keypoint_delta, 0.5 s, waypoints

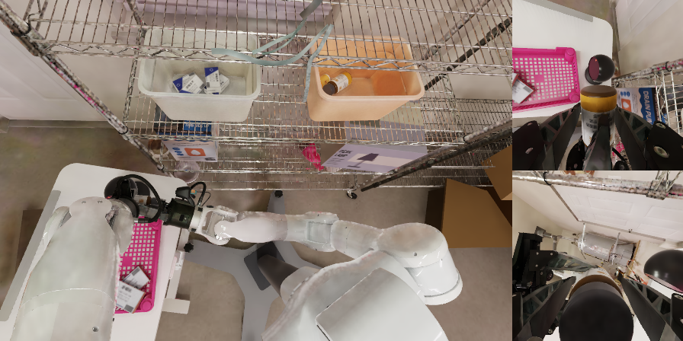R -278 634 89, -93 -29 21, -22 92 31, 75. L -279 628 90, -22 92 31, 9 -30 95, 49. Camera 876, 8 95 29, 100 -8 0

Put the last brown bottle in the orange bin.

R498500501485559520514437479 L500500500495512460503487540
